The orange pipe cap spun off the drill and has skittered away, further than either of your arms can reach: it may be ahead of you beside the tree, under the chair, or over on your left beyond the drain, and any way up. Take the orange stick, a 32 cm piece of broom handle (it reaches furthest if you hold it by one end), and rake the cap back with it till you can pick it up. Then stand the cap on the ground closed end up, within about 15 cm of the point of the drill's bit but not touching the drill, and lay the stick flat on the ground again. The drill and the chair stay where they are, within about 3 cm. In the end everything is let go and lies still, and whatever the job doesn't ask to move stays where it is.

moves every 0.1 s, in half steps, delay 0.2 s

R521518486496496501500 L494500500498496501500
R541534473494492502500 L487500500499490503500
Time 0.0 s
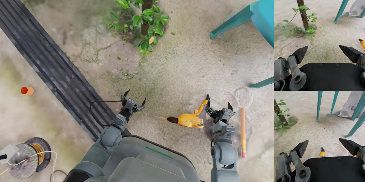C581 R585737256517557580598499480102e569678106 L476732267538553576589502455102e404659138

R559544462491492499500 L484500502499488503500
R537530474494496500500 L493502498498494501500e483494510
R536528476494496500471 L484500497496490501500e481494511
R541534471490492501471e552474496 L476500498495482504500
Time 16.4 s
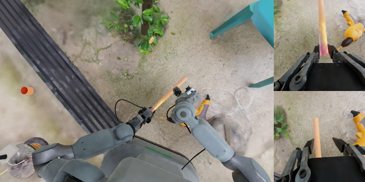C581 R536754268508592539565525428065e594681173 L493765243548576544572494431025e383663187

R524470483502498495500 L441496500501488504490
R529464479504496494500 L421502494498486507490
R517474488 L452498496499490504490
R529484487504496494500 L451498498501490504490e486474484
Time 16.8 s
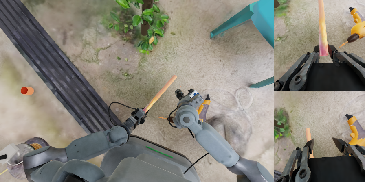C581 R539747266509591541567525430065e598679170 L482765242543577547577496437025e379657184

R548488485506494492500 L438496499499488504490
R560490483505494490500e549466470 L420500497498486507490
R538492487504496494500e534474483 L449498499501492504490
R539490490506494494500 L450498497501492504490
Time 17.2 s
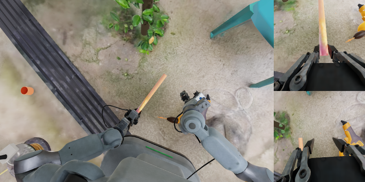C581 R547745263512589544570524432065e604676166 L471764242537578550582498442025e376651183

R551490488507492491500 L435498498499486504490
R565492485507494489500 L424500495500486506490
R540496488504496492500 L450498497499492504490e491476486
R540496488504494492500 L447500495499490504490e491476486
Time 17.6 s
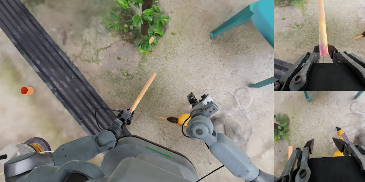C581 R559744260516586549574522437065e612669160 L458764241530579553587500450025e372644182

R550494486506492492500 L435498498500486506490
R567494480507494489500 L424500495501486508490
R540494486504496492500 L449498499501492504490
R540496486502494493500 L446500496499490504490
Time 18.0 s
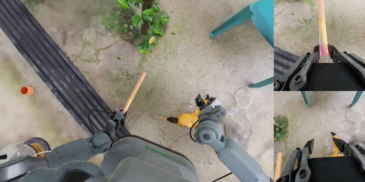C581 R568743258519583552577520440065e618664154 L448763241524580555590503456025e370638181

R551492488506492492500 L433500496499488504490
R568494482506494487500e522462454 L422500496500486506490
R540496486504496492500e509480467 L446500496500490506490e495480491
R540496486504496494500 L446500496500490506490e496482489
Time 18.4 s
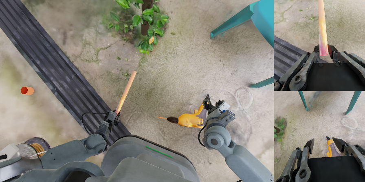C581 R579742256521580556581517444065e623656148 L436763240518580557593505464025e368633181

R554492489507494491500 L433498496502488506490
R569494484507494489500 L420500497500486506490
R545496488504496492500 L444502497499490504490
R521500493 L446500498502492506490
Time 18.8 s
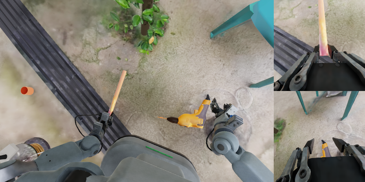C581 R589740253523576560584515448065e625650142 L424763239510581558596508472025e367628180

L433498496500488506490
L420500495501486508490
L445498501502490506490e500486487
L443500495499490504490
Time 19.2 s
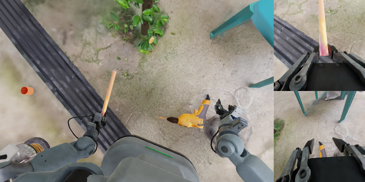C581 R593740252525575561585513449065e627647140 L412762238503581559597511480025e366624180

L432500494499488504490
L418500495501486508490
L446498498500490506490
L446498498502490506490
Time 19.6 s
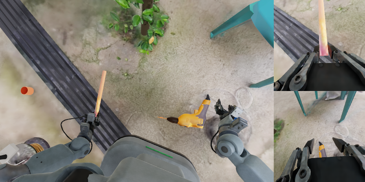C581 R593740252525575561585513449065e627647139 L400762238495581559598514488025e366620178

L433498496502488506490e501490480
L419500493500486506490
L443500495499490504490
L444498499502490506490
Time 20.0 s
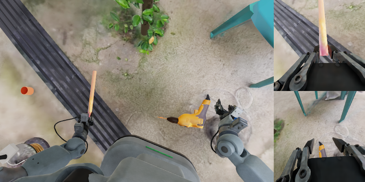C581 R593740252525575561585513449065e627647139 L388762237488580559598518496025e366618176

L433498496502486506490
L419498493501484508490
L444498497502490506490
L446498496501490504490
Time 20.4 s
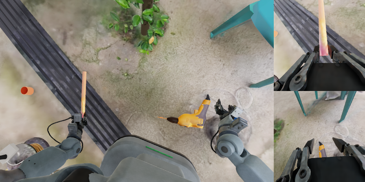C581 R593740252525575561585513449065e627647139 L376761236480579558598521505025e366617174

L432498494501488504490
L418496495501486508490e506500476
L443498495500490506490e505504477
L444498497502490506490
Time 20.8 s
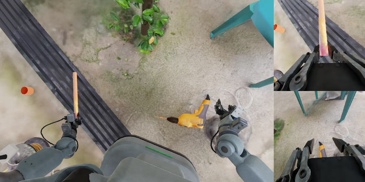C581 R593740252525575561585513449065e627647139 L364761236473578557596524512025e366616172

L433498496502486506490
L418498495503484508490
L445498501502490506490
L444498499501490504490
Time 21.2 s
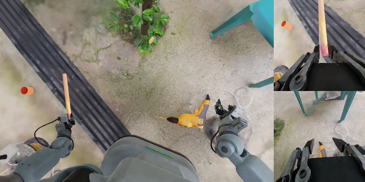C581 R593740252525575561585513449065e627647139 L352761234466577554594527521025e367616169

L434498498502486506490
L418496495501484508490
L446498496502490506490
L446496498502492506490e507512485
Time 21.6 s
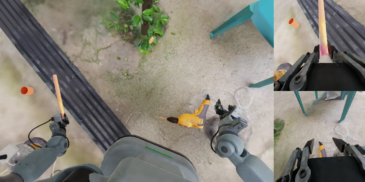C581 R593740252525575561585513449065e627647139 L340761234459575552591530529025e367617168

L435498496502488506490
L418496495503484508490
L444498499502490506490
L446498496502490506490
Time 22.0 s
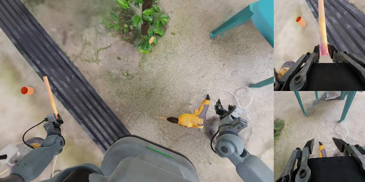C581 R593740252525575561585513449065e627647139 L328760233452573549587533537025e368620166

L435498496502486506490
L419496493502484506490
L444496499501490504490
L441496496502488506490
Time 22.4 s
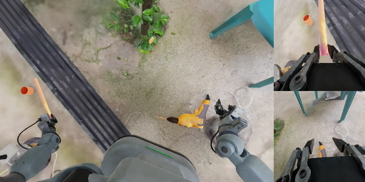C581 R593740252525575561585513449065e627647139 L316760232446571546583535544025e369623166

L432498494502486506490e507528495
L421498492503484508490
L445496494502490506490
L446498496502490506490
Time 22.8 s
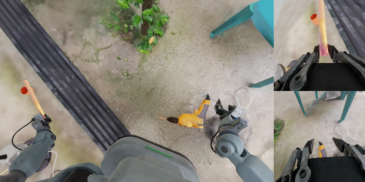C581 R593740252525575561585513449065e627647139 L304760231440568542577537551025e369626166

L432498494502486506490
L425498493503484508490
L445498494500490506490
L456500495499492504490
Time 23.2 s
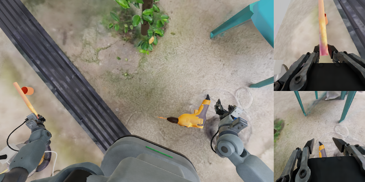C581 R593740252525575561585513449065e627647139 L292759230434565537571538559025e370631167

L458500496501492504490
L460498495501492504490
L468498494501494502490
L473500497501494502490
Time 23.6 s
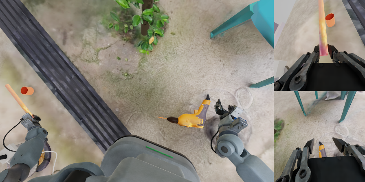C581 R593740252525575561585513449065e627647139 L283759230430563533566540564025e371636170

L478500497
L482500498499496503490
L482498496
L482500498501496502490
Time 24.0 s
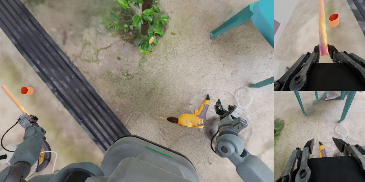C581 R593740252525575561585513449065e627647139 L279759229428562532564540565025e371638171

L482500496e504514501
L488500496
L492500494
L497500499
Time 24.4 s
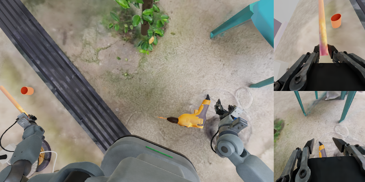C581 R593740252525575561585513449065e627647139 L276759229428562531563541566025e372639172

hold
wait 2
L497518499496498499490
L497536499490500497490
L497556503483502495490
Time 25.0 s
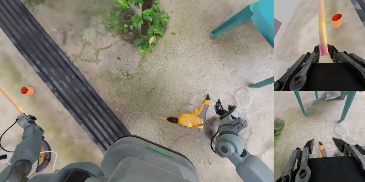C581 R593740252525575561585513449065e627647139 L275759229427562530562541567025e372641173

L493566505481500494490
L494554506485500495490
L496552508485500495490
L498558507483500493490
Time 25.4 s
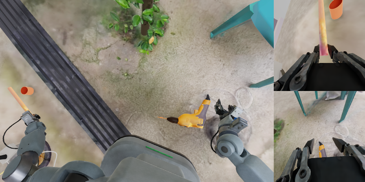C581 R593740252525575561585513449065e627647139 L276771229430568523565545561025e375649181

L511538519490502497490
L519514523
L530506532501512497490
L541506545504520494490
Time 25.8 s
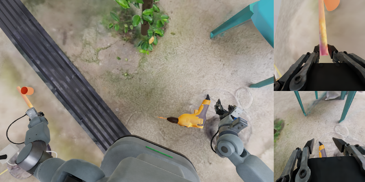C581 R593740252525575561585513449065e627647139 L277780232433572518567548557025e379657190

L543504544505526496490
L547504547505528496490
L549506542504526494490
L552504543504526494490
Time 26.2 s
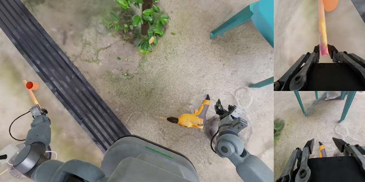C581 R593740252525575561585513449065e627647139 L285781241438573529575545549025e378655188

L555504540504528494490
L558504539504528492490
L561504534502526493490
L563504533502528493490
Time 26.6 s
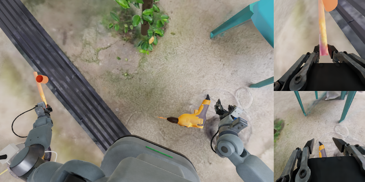C581 R593740252525575561585513449065e627647139 L295782250448574543585540535025e376653186

L570506530504528492490
L570504524504526492490e497492486
L545504514501516496490
L545502512502514495490
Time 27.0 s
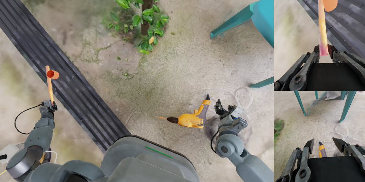C581 R593740252525575561585513449065e627647139 L308783256461575554592535518025e375650184

L561502516502520493490
L546502511500516494490
L548502508501516496490
L561502510502520493490
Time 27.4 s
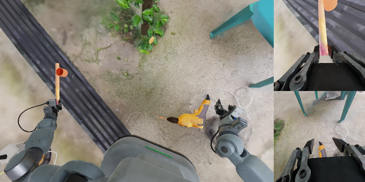C581 R593740252525575561585513449065e627647139 L320783260472576559595530507025e374648183

L553504506500516494490
L552504503501516496490
L565502502500520494490
L553504500500516494490
